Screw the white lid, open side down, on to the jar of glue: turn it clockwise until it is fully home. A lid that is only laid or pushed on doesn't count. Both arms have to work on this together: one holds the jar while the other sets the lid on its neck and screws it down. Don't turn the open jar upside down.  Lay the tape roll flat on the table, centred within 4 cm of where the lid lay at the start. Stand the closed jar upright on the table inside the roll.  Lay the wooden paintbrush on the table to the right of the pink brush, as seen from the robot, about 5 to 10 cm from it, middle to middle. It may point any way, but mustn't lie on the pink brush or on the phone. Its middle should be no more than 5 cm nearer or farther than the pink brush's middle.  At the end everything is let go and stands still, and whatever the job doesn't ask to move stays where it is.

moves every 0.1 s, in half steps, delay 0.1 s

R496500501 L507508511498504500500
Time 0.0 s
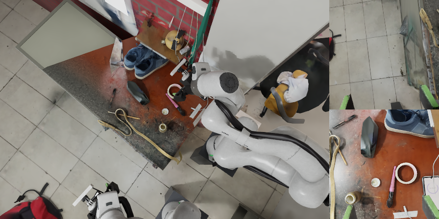C576 R517750338460588526557502582087e632705241 L435746222459586529558500581088e568706149

R492498502498500500500 L513516522496508499500
R484496502497500503495 L523530540496516499495
R478494501495500503495 L528536549494520499495
R482496502 L525532546496518499500
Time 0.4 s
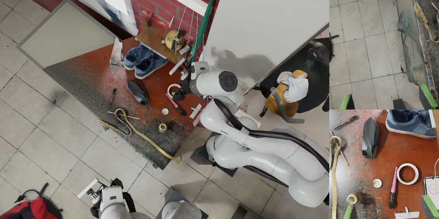C576 R515749338460588525557503582084e631704242 L439750227462588530565503576084e566706147

R482496502497500503500 L524530544494518499500
R482496502495500503500 L527532545494520499500
R478496501495498503500 L533540556494520499500
R484496504 L519526537496514501500
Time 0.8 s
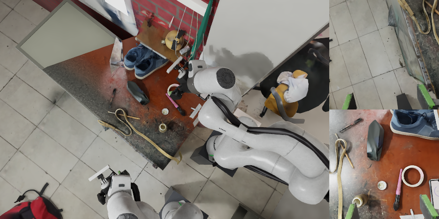C576 R512749339458588522557507582082e630701245 L445757237467589530575506565082e562703144

R484496502497500503494 L518524535496514499495
R484496502497500503494 L524530542494518499495
R478494503497498503500 L536542557494522499500
R484496502 L519528539496514501500
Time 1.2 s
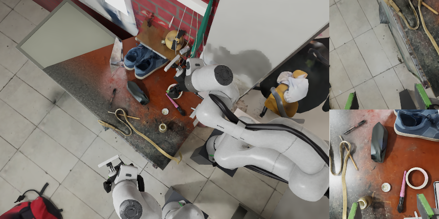C576 R509748339456588520557509582076e628699248 L450764246471591530583508555077e556700144

R486496501496500501500 L518524533496512499500
R484496502495500503500 L524528542494518499500
R478496503495500503500 L534540558493522497500
R484498502 L519526539496514499500
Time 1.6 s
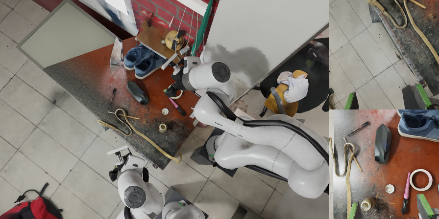C576 R505747339455588518557513581076e627696250 L456770254475592530589510544077e550695145

R486496501496500501494 L518522533496514499495
R482494502495500503494 L526526541494518499495
R476494503 L536540557493520497500
R484498502 L518526541496514499500
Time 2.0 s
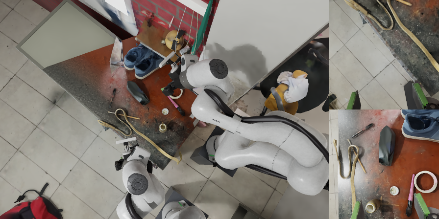C576 R502747340454587515556516581070e625694253 L461777262480594528594511532072e543689149

R486496501497500503500 L516522535496514501500
R484494500495500503500 L525528539494518499500
R478494503495498503500 L536542557491522498500
R484498502 L520526541496514499500
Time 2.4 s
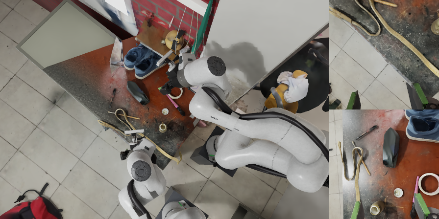C576 R499746340452587513556519581070e623692255 L466783271483595526597512519072e535684156

R486498501497500503494 L516520535496512501495
R484496500497500503494 L527526539494518499495
R478494503495498503500 L535542556491522498500
R482496504 L516528542496514499500
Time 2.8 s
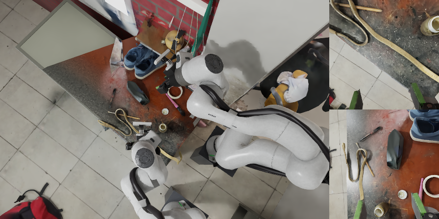C576 R496745340451586511555521580064e622691258 L472789279487596523599512506067e529680165

R484496504 L516522535496514501500
R484496500497500503500 L527526539494518499500
R478496501 L535542556491522498500
R484498504 L516530542496514499500
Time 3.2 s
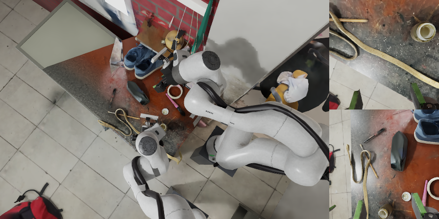C576 R493744341450586509555524580064e620689261 L477796288490597520599511493067e522678176

R484496502496500501500 L514522536496512501495
R482494500495500503500 L527524539494518499495
R478494503495498503500 L535540556491522498500
R484498504 L518530541496514499500
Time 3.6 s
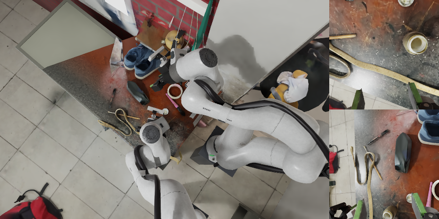C576 R490744341449586507555527579064e618687263 L482802296493598517597510480062e517678187

R486496503497500503500 L514522536496514501500
R484496500497500503500 L527526539494518499500
R478496501495500503500 L535540556491520498500
R482498502 L518530541494514499500
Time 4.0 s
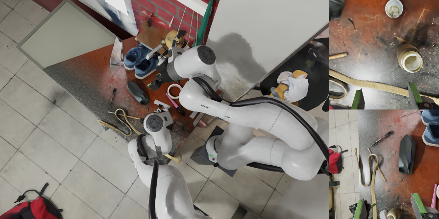C576 R487743341447585504554530579064e616686265 L488808305496599514594508467062e513680199

R484496504497498503500 L516522535494514501495
R484494502497498503500 L525524539494518499495
R478494503495500503500 L535540556491522498500
R484498502 L517532539494514499500
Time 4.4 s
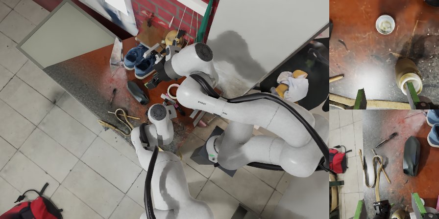C576 R483742342446584502553533578064e614685268 L493814313498600510589506455057e509683210

R484496502497500503500 L516524533494512501500
R484496502 L525528537494518499500
R478494503497498503500 L532542550491522498500
R484498502 L515534538494514499500
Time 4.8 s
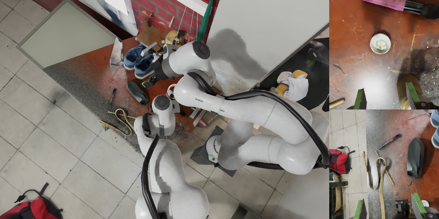C576 R480742342445583500553535577064e612684270 L498821321499600505583503444057e506688220

R486496501497498503500 L508522525496510501500
R490498500 L512520518496510501500
R486498501496500501500 L515530521496510499500
R488498503 L509528521498508498500
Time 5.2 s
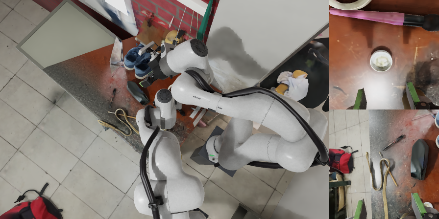C576 R478741343444583498552537577064e610683271 L501827326500600502578501437057e504693228

R490496502 L503516514498506500500
R494498499498498502500 L504508509
R496498499 L506512507498504500500
R496500499 L501514506
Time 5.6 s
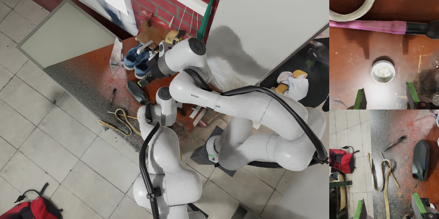C576 R476741343443582497552538577064e609682272 L502831329500600501575500434057e503696232

R494500499 L501514504
R492498500498500500500 L501512506500502500500
R492498502 L501512506498504500500
R496498501 L501508506
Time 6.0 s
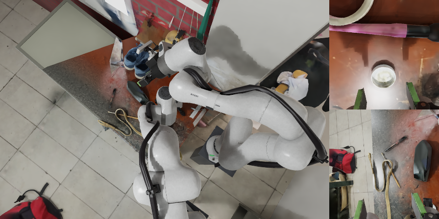C576 R476741343443582497551539576064e609682273 L503833329500600500574500433057e503698234

L499502504
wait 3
L498506498
L498512498
L500512500
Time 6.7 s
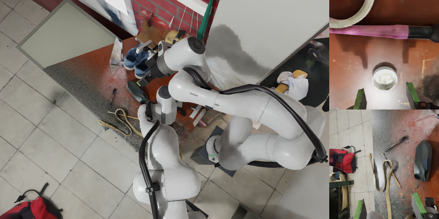C576 R475741343443582496551539576064e608682273 L503835330500600499574499432057e502699235

L500512502
L500512500
L498510500
L500514502
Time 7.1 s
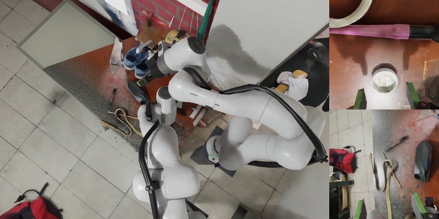C576 R475741343443582496551539576064e608682273 L502837329500600499574499432057e502700236

L498514502502498502500
L500512502
L500512500
L500512498
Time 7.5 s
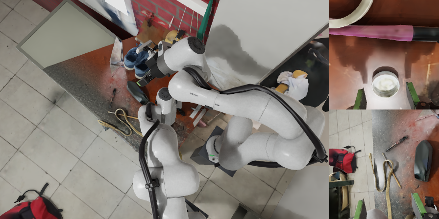C576 R475740343443582496551539576064e608682273 L502839330500600500574500433057e502701237

L498512500
L500514502
L500512502
L500510502
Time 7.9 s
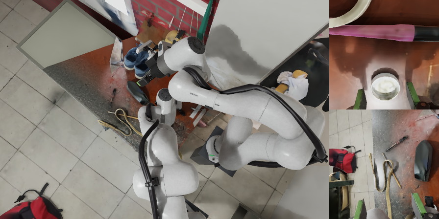C576 R475740343443582496551539576064e608682273 L502841329500600500574500433057e502702238

L500510502
L500508502
L500508502
L499508504
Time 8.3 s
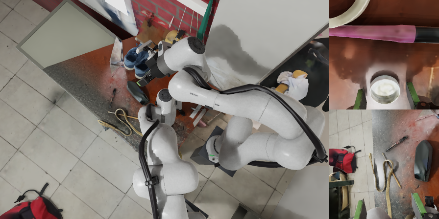C576 R475740343443582496551539576064e608682273 L502843329500600500574500433057e502702239

L499508504
L500508502
L500508502
L500508502
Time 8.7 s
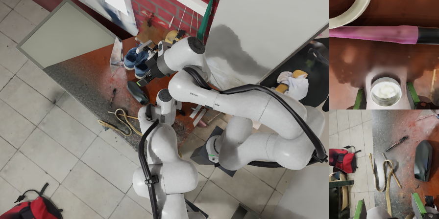C576 R475740343443582496551539576064e608682273 L502844329500600500574500433058e501703239

L500510502
L500512502
L500500500
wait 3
L500494500
L500490500
L500490500500500500460
L502496498498500500460
L502500498500500498460
L502500500500500498460
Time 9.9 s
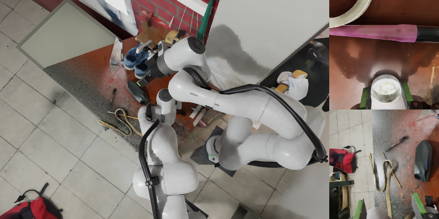C576 R475740343443582496551539576064e608682273 L502842329499600500574500433042e502702238

L502490500500500500461
L502480500500500500461
L502462500500500500461
L500454498
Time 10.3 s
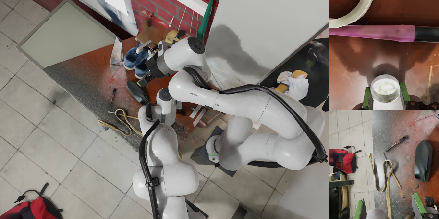C576 R475740343443582496551539576064e608682273 L502839330499600500574501433039e502701237

L501470496
L501492496
L502506500
L500504502
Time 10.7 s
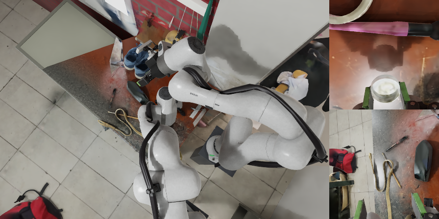C576 R475740343443582496551539576064e608682273 L502834329499600500574500433039e503698234

hold
hold
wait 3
L495494497503500497490
L492488494505500493490
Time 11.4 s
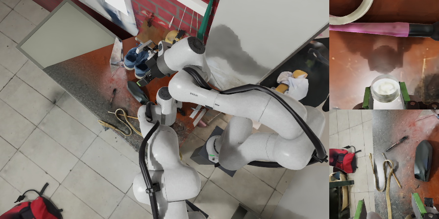C576 R475740343443582496551539576064e608682273 L502835329500600500574500433039e502698234

R500502498 L480474482513502487490
R499504496498500500500 L474466475520504481490
R499514486491500506500 L467460464525504476490
R497522478486500509500 L467460462527504473490
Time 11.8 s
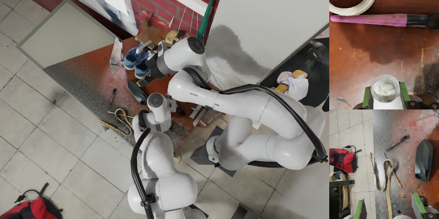C576 R475741342442581495551541576064e609682273 L498829326511599511573500432039e498694227

R497534468479498515500 L467458464529504473490
R495540458475498516500 L469458464528504471490
R494544454473498518500 L469458464528504471490
R494544456473498518500 L468456466526506471490
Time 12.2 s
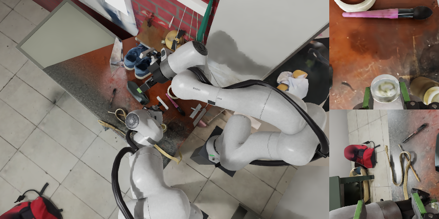C576 R474748335435574481546558568064e612684277 L490821319530591529571499430039e492688214

R492542457472498521500 L470456466526506471490
R493544459472500521500 L468454466526506469490
R492544457473500518500 L465456465526508469490
R494544454473498518500 L465458465524508470490
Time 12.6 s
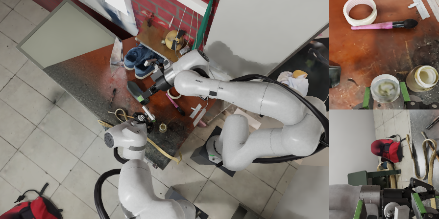C576 R473758325426559467536576554064e615686284 L483812313550575544568498427039e489686204

R494542456473498518500 L466456469524506470490
R495542458471500519500 L466458469524506472490
R492542457471500519500 L464458467524508472490
R493542459474498520500 L464458467524508470490
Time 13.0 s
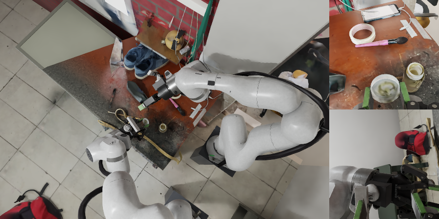C576 R472766315420540455525590537064e616688294 L475802306566554553564497423039e482687198

R493544459473498518500 L463460465524508470490
R493546461473498516500 L463460465522508470490
R492544463475498516500 L466462467520508473490
R493538469479500515500 L471468472517508478490
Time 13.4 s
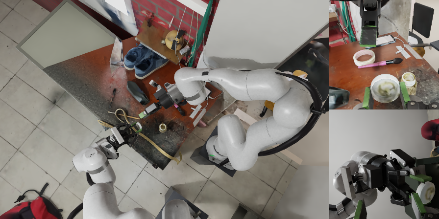C576 R471775306417519448512598517064e611689305 L467793299578528557559498420039e470692192

R495528477484500512500 L479478478512506483490
R493522479488500509500 L484482483511504487490
R492516483491500506500e456494516 L487484487510504490490
R491516486493500504500e459494511 L489488486506504490490
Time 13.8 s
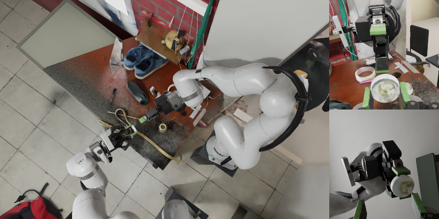C576 R470780300416506446504600506064e602689312 L463788295582512556557500418039e463698189

R491512490495500503500 L489492488504504491490
R494510491495500503500 L491492490505504493490
R497506495 L496496493
R495504495 L494496493501502496490
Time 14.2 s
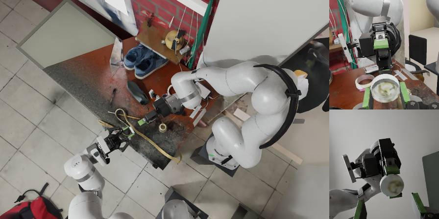C576 R468782298416502446501600501064e597689314 L460785293583504555555500417039e459701187

R492504494498500502500 L496494491503502493490
R490506490 L491494490505502493490
R494506493 L494500493
hold
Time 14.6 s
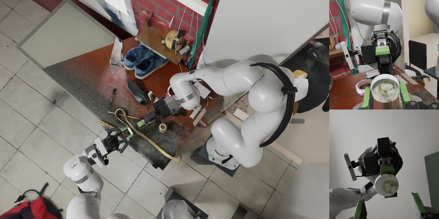C576 R467783296416500446500600500064e594689316 L459784291584500555555501416039e457703186

hold
hold
hold
hold
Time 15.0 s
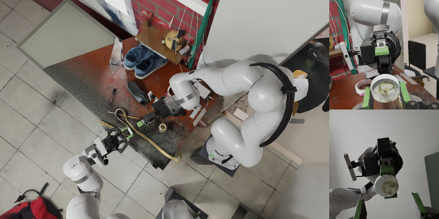C576 R467783296416500446500600500064e594689316 L459784291584500554554500416039e457703186

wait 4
R485500489
R471500482
R465500481
R480500494
R489500498
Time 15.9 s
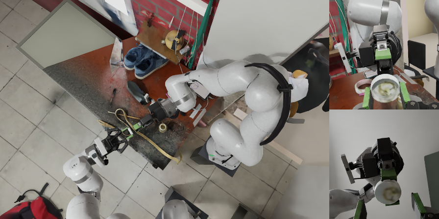C576 R462783293416501445500600501064e591690318 L459784291584500554554500416039e457703186

R488502494
R483500488
R482500492
R485500495e491508514
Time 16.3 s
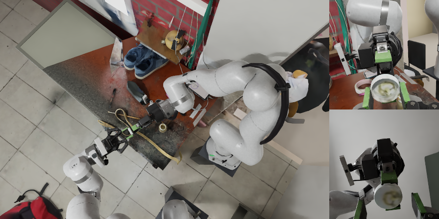C576 R460783292416500445500600500064e589690318 L459784291584500554554500416039e457703186

R487502495e491510516
R488500494
R492500500
R496500501
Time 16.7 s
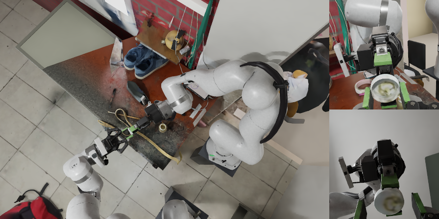C576 R458783290416500446500600500064e588691320 L459784291584500554554500416039e457703186

R496502501498500500460
R498502500498500500460
R496500501498500500460
R498498500500500500460
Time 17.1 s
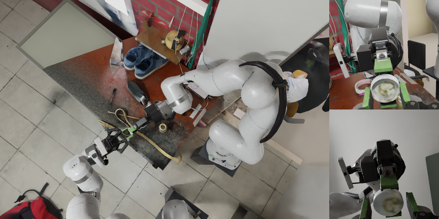C576 R458783290416500446500600500046e587691321 L459784291584500554554500416039e457703186

R498500498500500500460
R498498498500500500461
R498498498500500500461
R498498500500500500461
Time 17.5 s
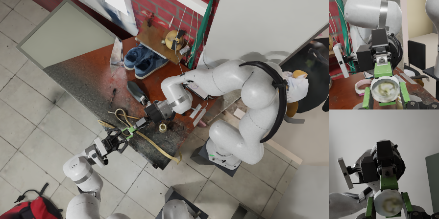C576 R457783290416500446500600500039e587691321 L459784291584500554554500416039e457703186

L500500500500500500523
L500500500500500500523
L500500500500500500523
L498500500500500500516
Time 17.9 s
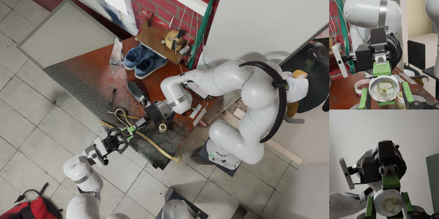C576 R457783290416500446500600500039e587691321 L459784291584500554554500416050e457703186

R504506499 L496498499500500500507
R502504500 L494498499
R507504503502498500490 L488500494
R512502506504496501490 L485500489
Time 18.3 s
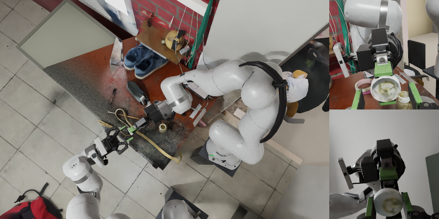C576 R457783290416500445500600500039e587691320 L459784291584500554554500416062e457703186

R521506510512490499490 L478500485
R527508510516486498490 L476502483
R527512508524480497490 L487508489
R526514506528476498490 L499516494498502502500
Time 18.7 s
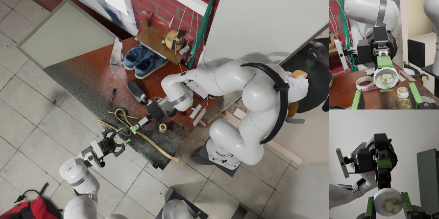C576 R461785292421506439500599510039e588689317 L455785288584500554554500416062e456704185

R524516505528476496490 L513522501
R524516505528476496490 L520528506497502505500
R526518504528476498490 L526530506497504505505
R526516506528476498490 L524530507497504505505
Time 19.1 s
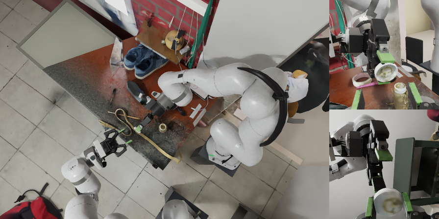C576 R466789293432522430498595532039e585685311 L458790288585503553553500415063e455705186

R526516506528476498490 L522530507499502504505
R526516506530476497490 L522532505499502504500
R526516506530476495490 L524532507499502504500
R527516508530478495490 L522530507497502505500
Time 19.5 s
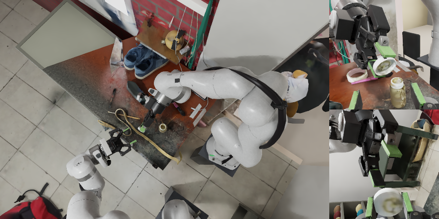C576 R471793294446539425492586551039e583683305 L462796290586507551551500414068e455706188

R527516508528478498490 L522530507497502505500
R525516509528478498490 L522530505499504504500
R524516507530476497490 L522530507499504504500
R524516507530476497490 L522532507497502503500
